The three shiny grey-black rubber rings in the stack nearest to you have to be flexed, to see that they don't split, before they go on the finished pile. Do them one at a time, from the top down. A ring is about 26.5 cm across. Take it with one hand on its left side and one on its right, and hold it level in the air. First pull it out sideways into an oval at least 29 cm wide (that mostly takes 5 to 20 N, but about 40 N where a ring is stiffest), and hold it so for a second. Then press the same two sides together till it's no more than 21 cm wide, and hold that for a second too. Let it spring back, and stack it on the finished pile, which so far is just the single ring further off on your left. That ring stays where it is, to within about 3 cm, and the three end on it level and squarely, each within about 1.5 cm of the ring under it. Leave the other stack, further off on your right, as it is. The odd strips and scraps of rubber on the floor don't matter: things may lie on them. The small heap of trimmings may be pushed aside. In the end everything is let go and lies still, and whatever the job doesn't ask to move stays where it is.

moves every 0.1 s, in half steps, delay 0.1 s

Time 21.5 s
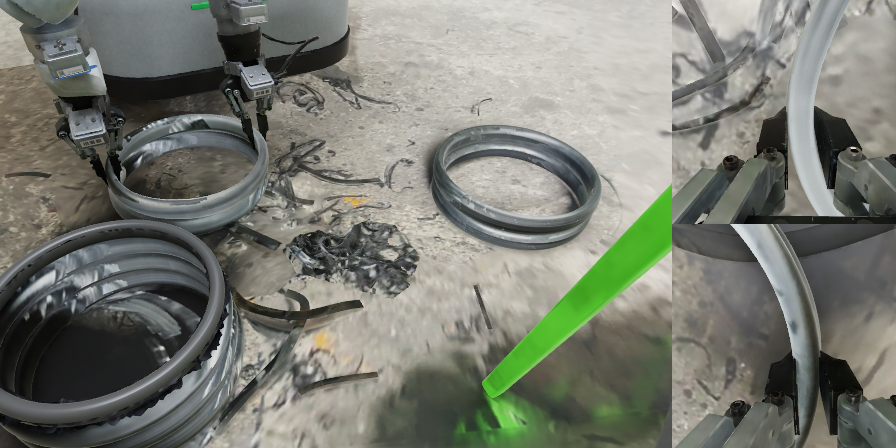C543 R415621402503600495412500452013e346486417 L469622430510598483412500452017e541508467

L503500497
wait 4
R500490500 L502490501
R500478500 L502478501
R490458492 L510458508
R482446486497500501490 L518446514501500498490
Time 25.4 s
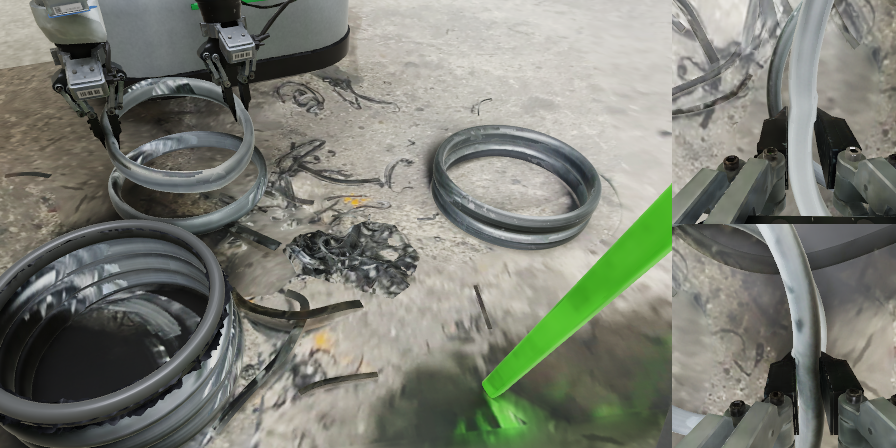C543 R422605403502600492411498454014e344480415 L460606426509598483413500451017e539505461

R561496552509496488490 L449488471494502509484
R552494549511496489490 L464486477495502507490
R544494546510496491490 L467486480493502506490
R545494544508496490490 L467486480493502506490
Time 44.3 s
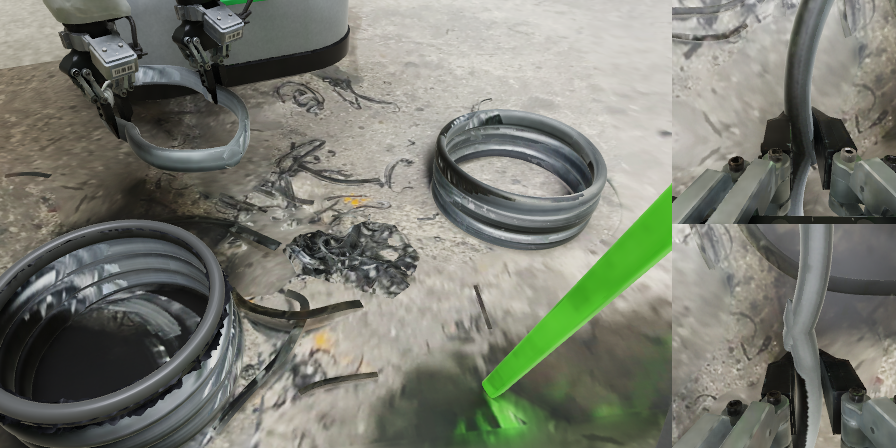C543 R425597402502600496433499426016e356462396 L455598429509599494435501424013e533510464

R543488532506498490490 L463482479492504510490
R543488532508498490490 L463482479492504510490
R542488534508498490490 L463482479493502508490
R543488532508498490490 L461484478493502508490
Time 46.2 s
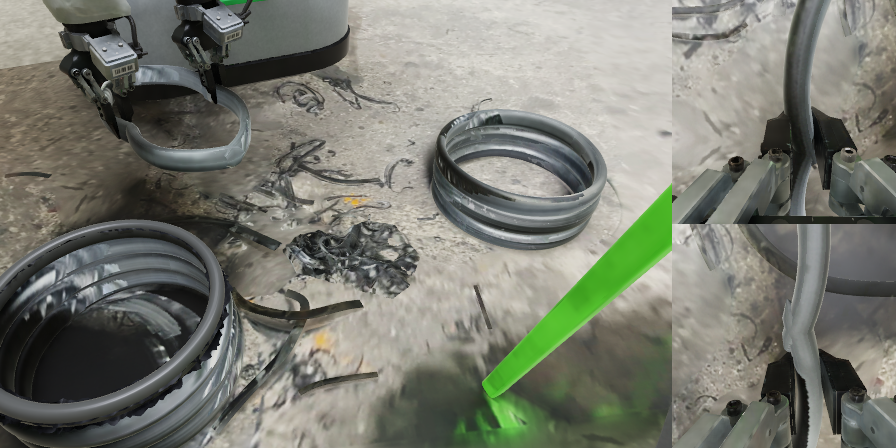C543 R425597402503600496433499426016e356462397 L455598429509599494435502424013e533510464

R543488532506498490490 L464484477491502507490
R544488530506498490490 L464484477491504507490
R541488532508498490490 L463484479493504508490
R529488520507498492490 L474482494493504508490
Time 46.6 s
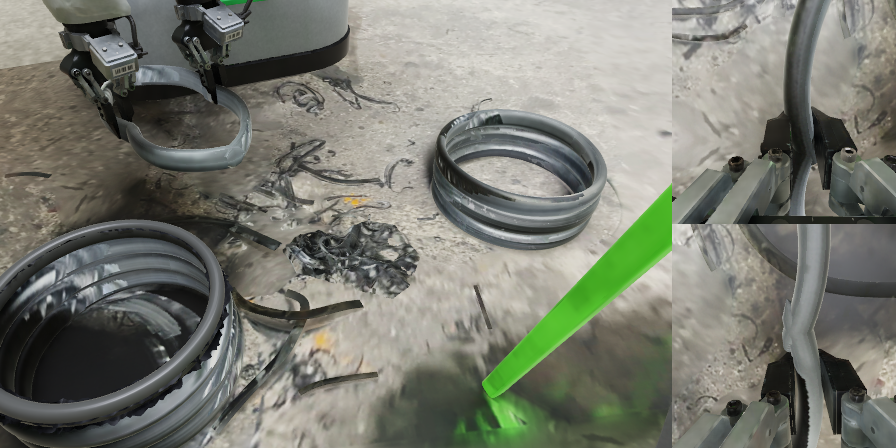C543 R426597401503600496433499426016e355461397 L455598429509599494436501424013e534510464

R517488505506498491490 L486482507493504508490
R498490482503498493490 L507484526496504505490
R484492470501498496490 L520486540499504502490
R481494471e494476500 L522488537
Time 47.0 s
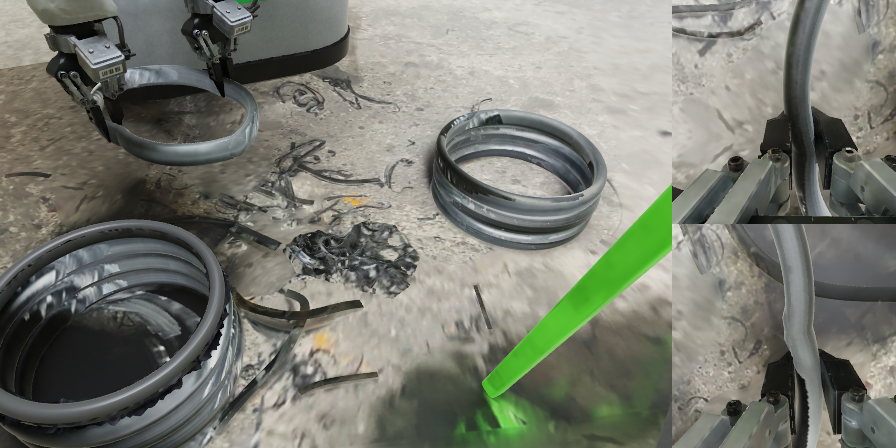C543 R422596396504600496434500425016e353459398 L459597436508599494434501424013e538509466

R480496475500500500490e500476496 L520492530500502500490
R486494486499500502540 L509496514e516484491
R495494496499500502540 L503498503e507482481
R500476500500500500534 L510498496
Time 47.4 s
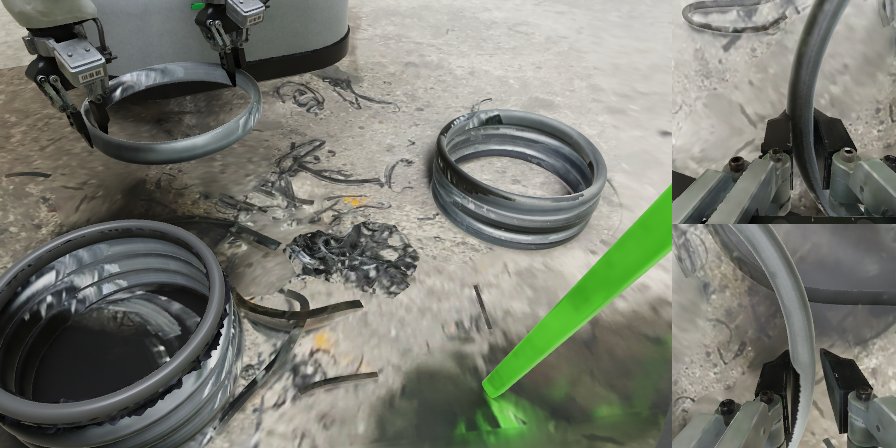C543 R420595393504600496434500425041e352455398 L462596440509599495434502425013e543507468

R503460503500500500515 L514496493
R504450500e490462503 L554498494497502501490
R508448501e493460501 L588498490497504501490
R504462501 L619496487497504501490
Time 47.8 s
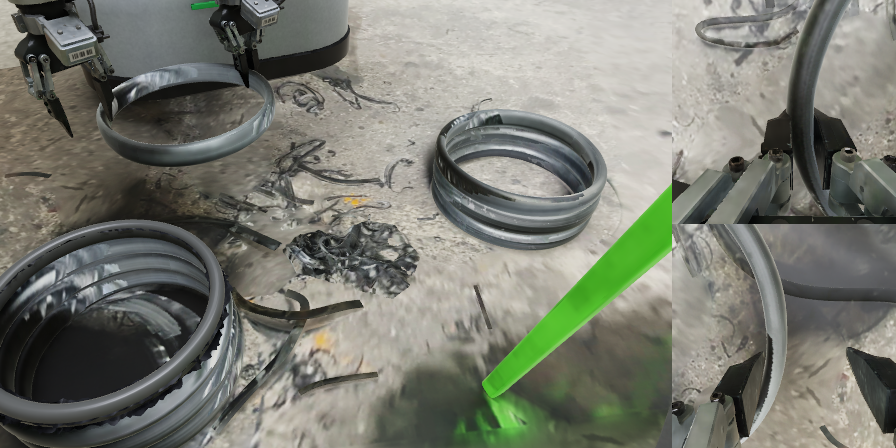C543 R420586392504600496433500425055e350451399 L473597440509599494433502426013e551502472

R503478503 L628492482497504503490e597434554
R502492505 L636492483497504501490e592428560
R501498503e513480488 L638494484497506501490
Re519476484 L636496488499506502490
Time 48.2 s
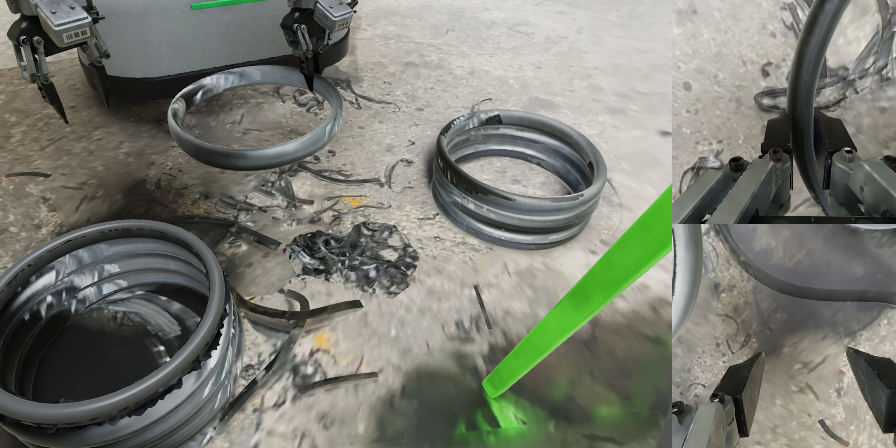C543 R420584393504600496433500426055e349448399 L501597438507600494430500429013e569490484

L639494482
L639494480496504500490
L643496482e534456576
Re519478486 L645496482498504499490e526464571
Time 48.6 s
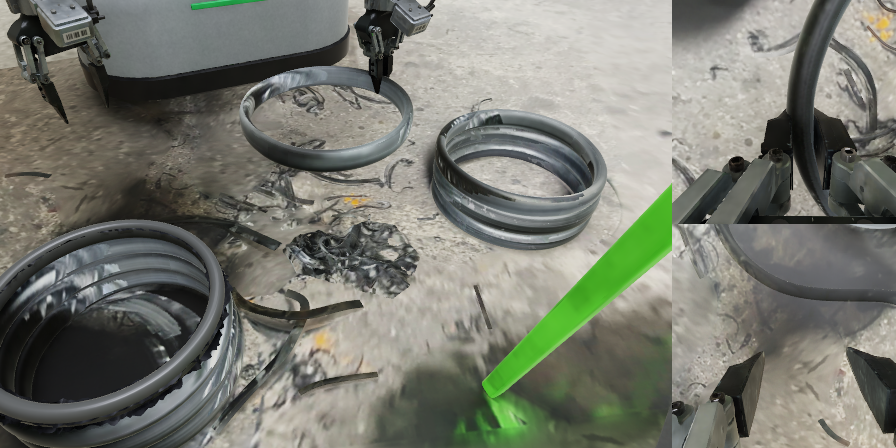C543 R420584393504600496434500425055e351445398 L529596436506600493427500432013e579478499

Re522474483 L641498481498504499490
L643498482498502499490
L647498481496502499490
L650498480496504499490
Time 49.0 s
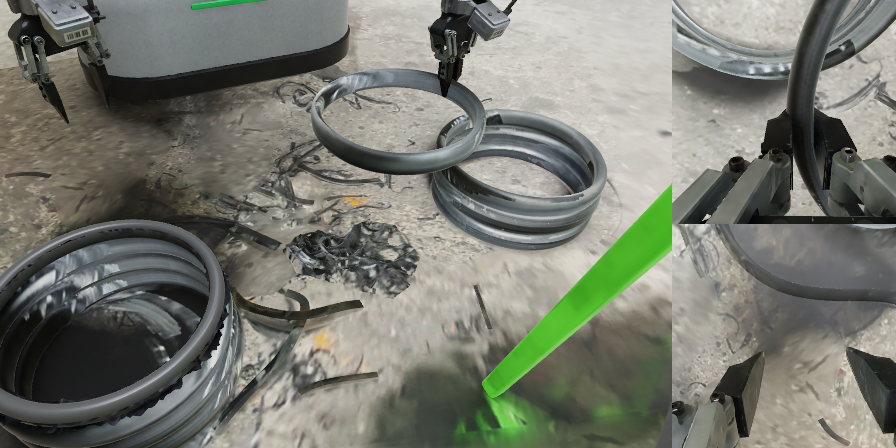C543 R420584393504600496434500425055e354443396 L557597434505600492424499435013e583472509

Re524476484 L649498484e504488523
Re526472483 L651498483498502499490e501496513
R497498497 L650500485498502499490
L636500489
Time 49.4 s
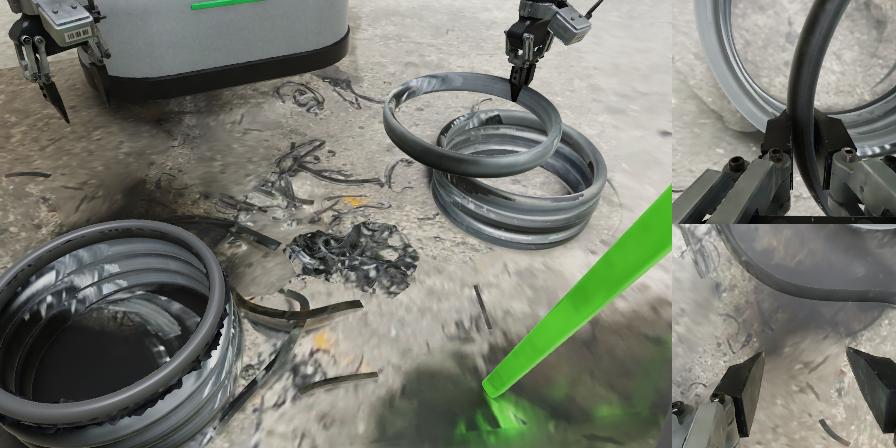C543 R420584393504600496434500425055e356441394 L585597432504600492421498439013e584469512

L622498486498500499490
Re523478485 L573498484
Re526476484 L543496489
L512498492e503484486
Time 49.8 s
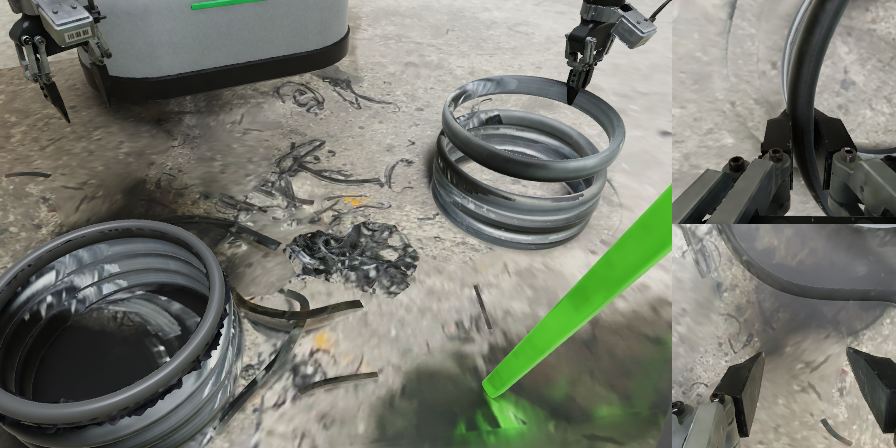C543 R420583393504600496434500425055e358439393 L602597431505600491421498439013e584468509

L501498492e503486488
L500498496
L499498493
L499498493
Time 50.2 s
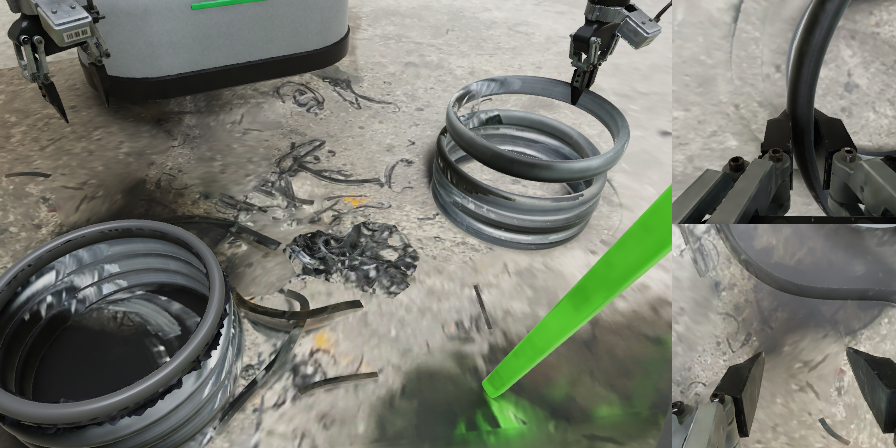C543 R420584393504600496434500425055e359438393 L602597431505600492421499439013e584467508

L499498493
L498498495
L497498497
hold
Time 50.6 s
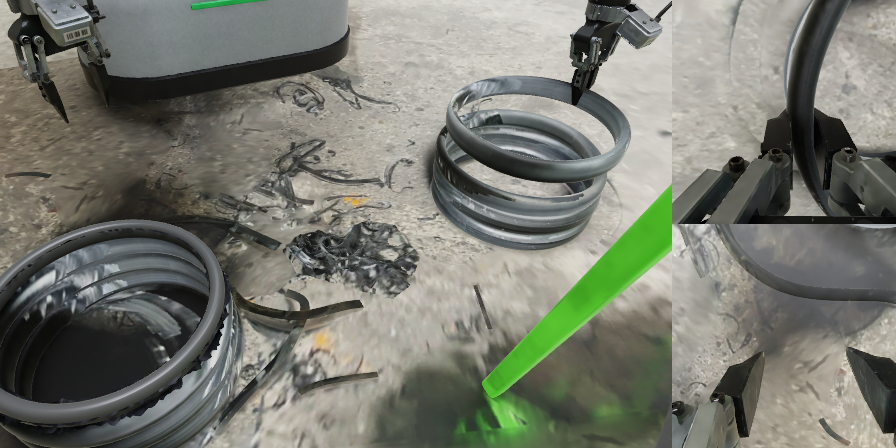C543 R420583393504600496434500425055e359438392 L602597430504599491421498439013e584467507

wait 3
L499512502
L499522502502500501490
L498534506
L500540506503500503490e496504468
L501534509e497498469
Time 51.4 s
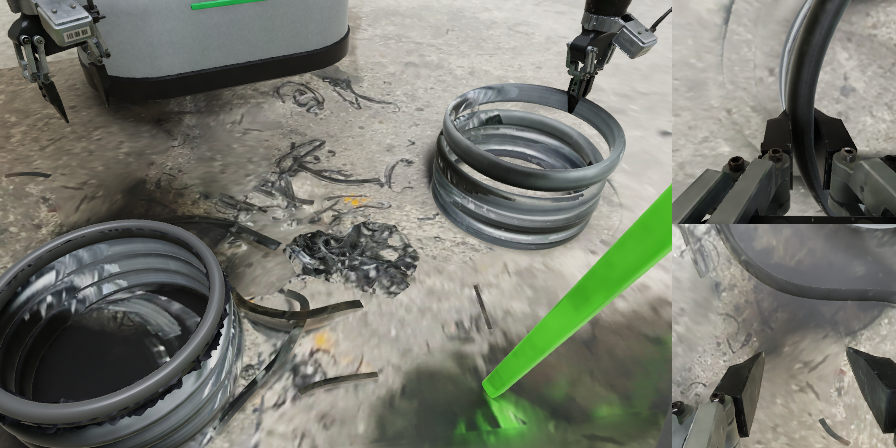C543 R420583393504600496434500425055e359438392 L601603430502600491421496439013e584469505

L508522507
L507508503
L506504502
L504504506
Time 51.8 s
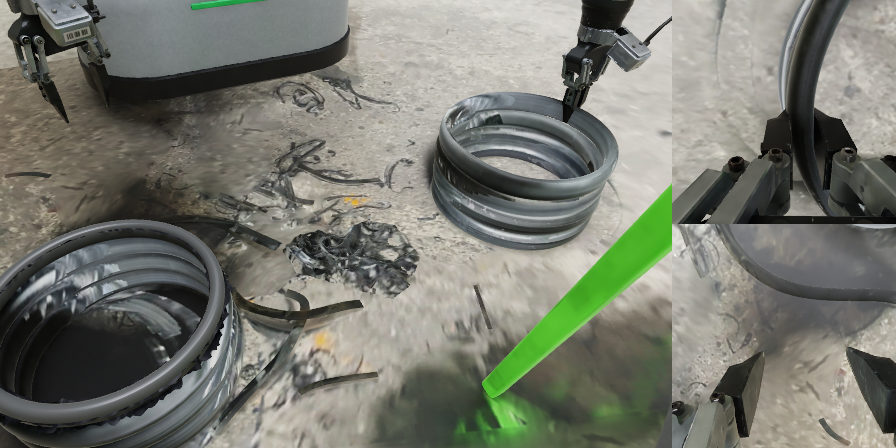C543 R420583393504600496434500425055e359438392 L601605430502600492421497439013e583469502

L502502505
L502502505
L502502505
L502502505
L503502503
L503502503
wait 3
L500498500500500500540
L500498500500500500540
L500490500500500500537
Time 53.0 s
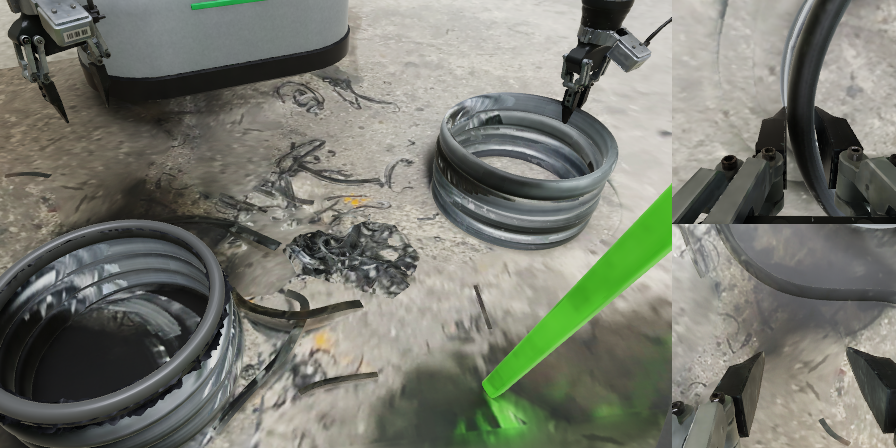C543 R420583393504600496434500425055e359438392 L602605430502600492421497439037e584468502

L498482499500500500518e507474494
L496450500500500500506e512456509
L495422502
L482416512
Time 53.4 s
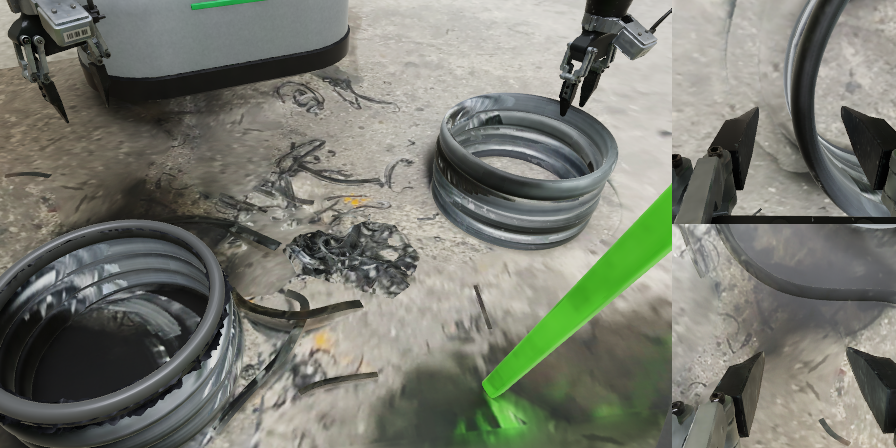C543 R420583393504600496434500425055e359438392 L603596432504600493421498439055e585462505

L468424522
L467450517
L477472504
L486490499e503482497
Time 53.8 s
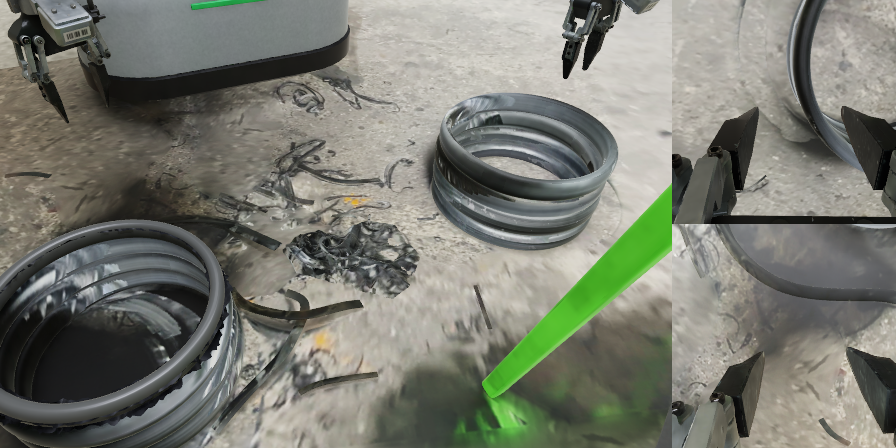C543 R420583393504600496434500425055e359438392 L599586435503600493421498439055e586456513

L494494498e502484494
hold
L493500497
L493500497
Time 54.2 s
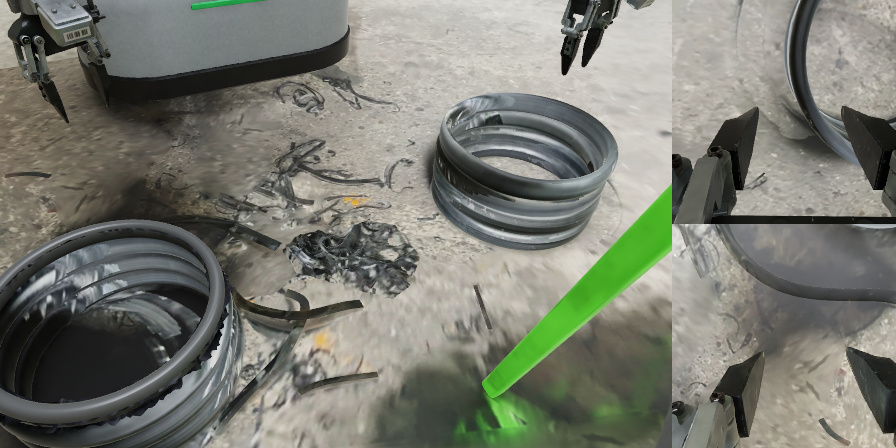C543 R420583393504600496434500425055e359438392 L599585436503600492421498439055e587454513

L494500498
hold
hold
hold
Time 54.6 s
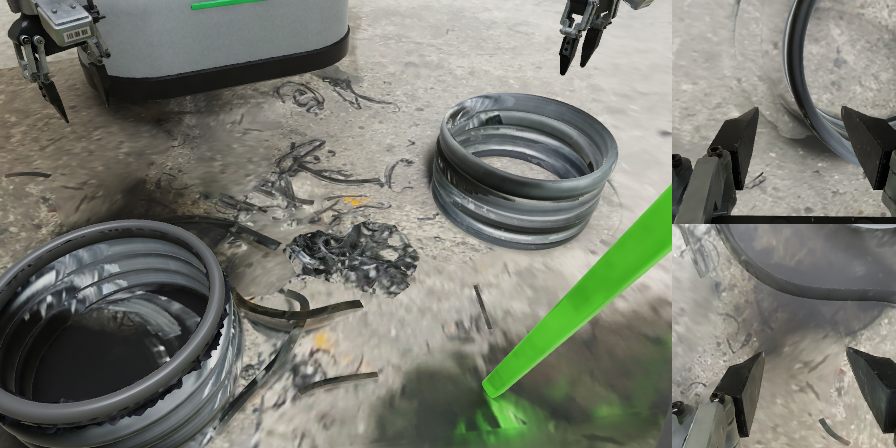C543 R420583393504600496434500425055e359438392 L598585435503600492421498439055e587454513

hold
hold
hold
hold
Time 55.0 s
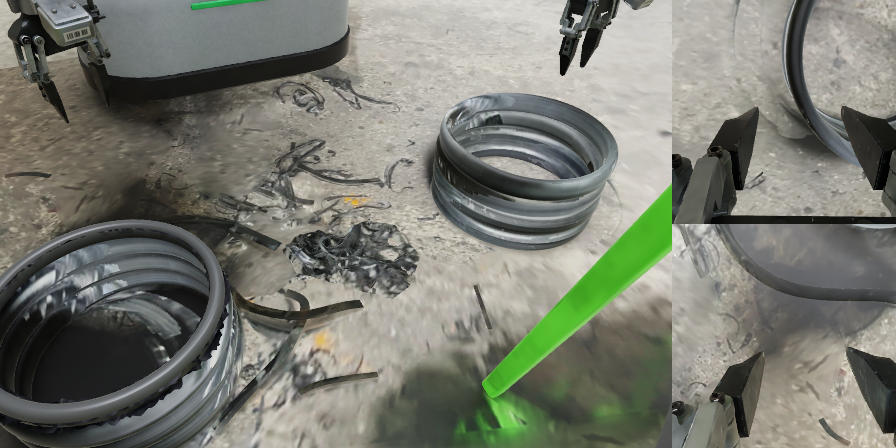C543 R420583393504600496434500425055e359438392 L598585435503600492421498439055e587454513

hold
hold
hold
hold
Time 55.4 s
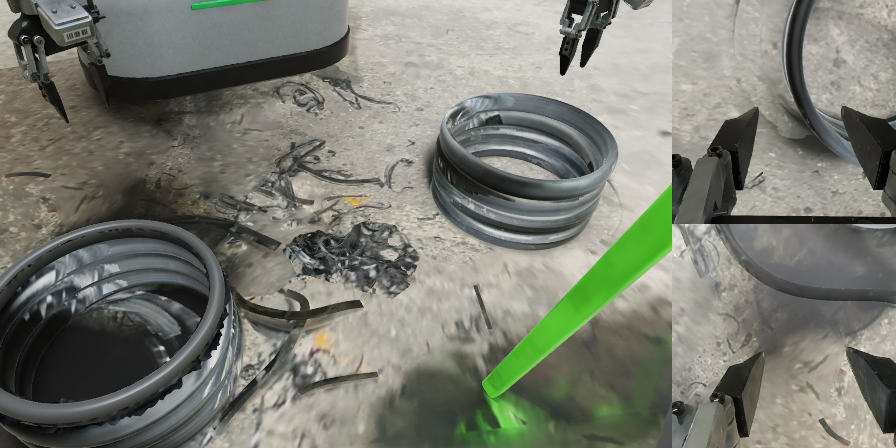C543 R420583393504600496434500425055e359438392 L598585435503600492421498439055e587454513

hold
hold
hold
hold
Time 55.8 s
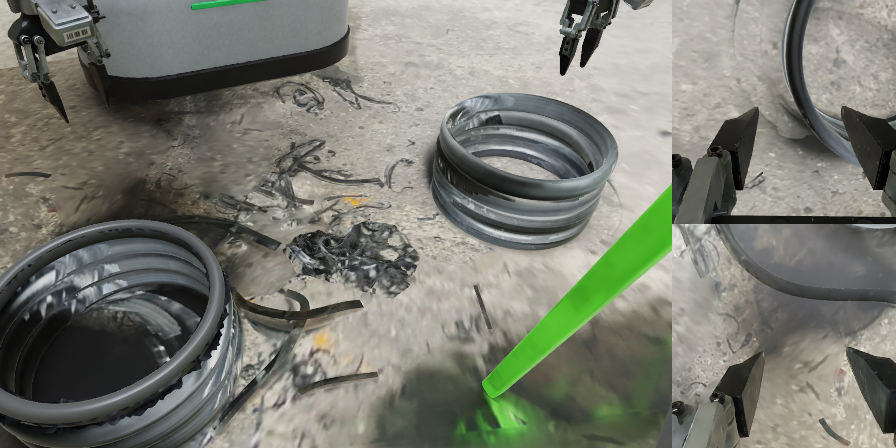C543 R420583393504600496434500425055e359438392 L598585435503600492421498439055e587454513

done
